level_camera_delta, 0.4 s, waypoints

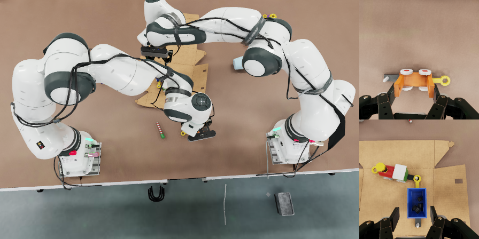R -118 1035 629, -2 96 -27, -99 1 11, 60. L 63 1090 304, 0 100 0, -98 0 -19, 67. Camera 1139, -1 95 31, 100 1 0

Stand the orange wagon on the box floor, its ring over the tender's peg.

R593498553513525484501 L496404517500502500459
